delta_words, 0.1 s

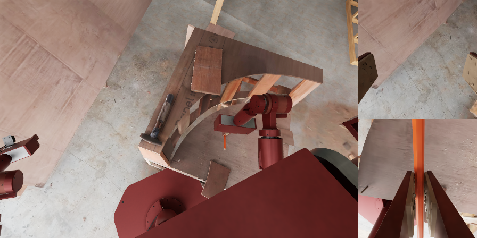R 275 710 238, 1 100 0, 100 -1 -9, 7. L -559 723 181, -28 74 61, 90 -1 43, 74. Base. Head -25 68. Camera 693, 8 92 39, 100 -9 0

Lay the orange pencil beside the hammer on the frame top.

R left 37 up 25 away 24 cw 6 close 7 L right 0 B500500500
